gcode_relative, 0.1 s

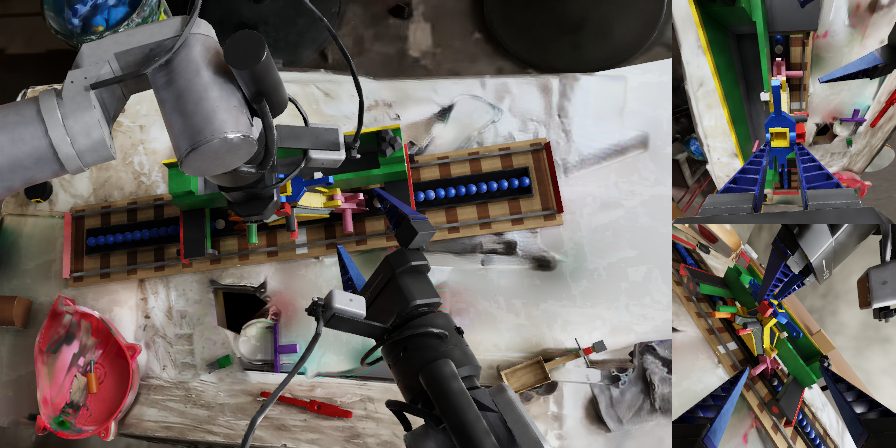R 351 -97 98, 83 51 -21, 50 -52 69, 103. L 386 16 122, 2 2 -100, -99 -13 -2, 36. Camera 142 -205 855, 26 17 -95, 3 -99 -17

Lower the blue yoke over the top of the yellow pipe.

T1 G91 G1 X0.0 Y0.0 Z0.0 A0.0 B0.0 C0.0 S103.4
T2 G91 G1 X0.0 Y0.1 Z-1.4 A0.2 B0.2 C-0.2 S0.0
